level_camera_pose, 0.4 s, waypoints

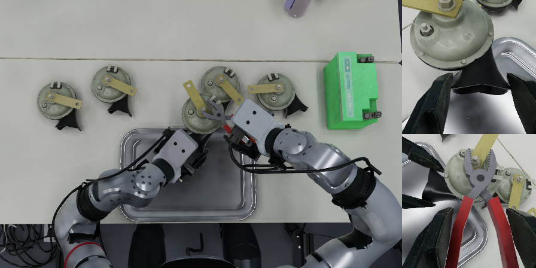R 73 748 151, -58 71 41, 56 -2 83, 51. L -6 810 128, 55 60 59, 73 0 -68, 54. Camera 915, 1 98 18, 100 -1 0
R518687288442571541556498583051 L498702282555560559573500432054

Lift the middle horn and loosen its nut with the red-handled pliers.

R516690288442571540556499583048 L498702282555560559573500432013
